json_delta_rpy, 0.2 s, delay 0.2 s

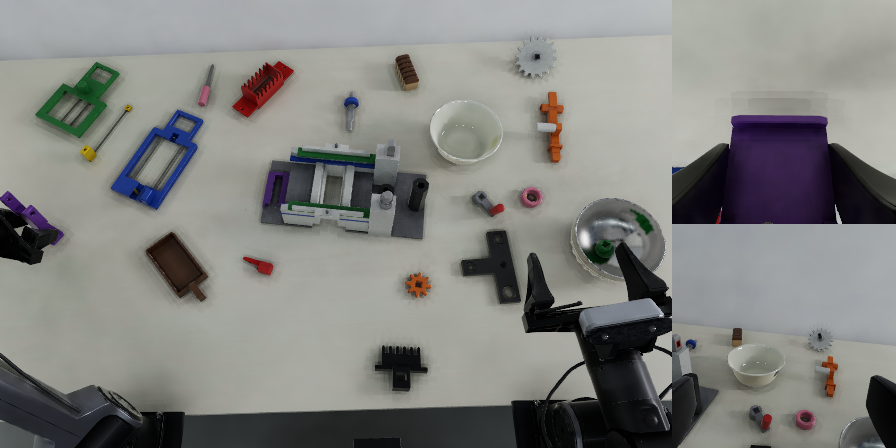R 186 -286 229, 99 7 -11, 8 -99 8, 100. L 328 509 49, 49 -30 -82, 52 85 -1, 56. Camera -17 -1 830, 40 1 -92, -2 -100 -2

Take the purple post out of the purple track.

{"left": {"position": {"x": 0.8, "y": -0.1, "z": -10.1}, "rotation": {"roll": 0.0, "pitch": -0.1, "yaw": -0.2}, "grip": 0.14}}
